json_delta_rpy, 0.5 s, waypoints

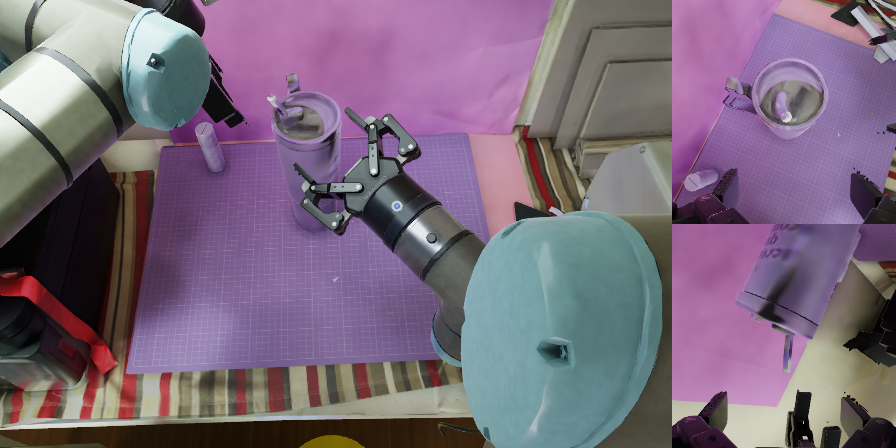R 458 -1 312, 77 64 0, -59 71 -39, 88. L 504 119 338, 13 -27 -95, -91 -42 -1, 87. Camera 8 -32 843, 52 2 -85, 0 -100 -2

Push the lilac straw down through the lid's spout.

{"done": true}
